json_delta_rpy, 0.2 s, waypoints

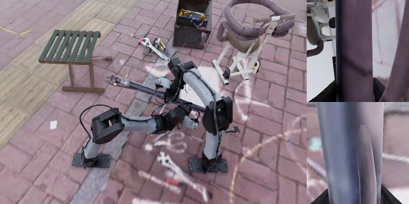R 311 -86 166, -8 36 -93, 95 -25 -18, 43. L 270 -205 152, 72 -63 -30, -21 22 -95, 36. Camera -183 -34 963, 51 2 -86, 4 -100 -1

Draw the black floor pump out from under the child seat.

{"right": {"grip": 0.00}, "left": {"grip": 0.51}}
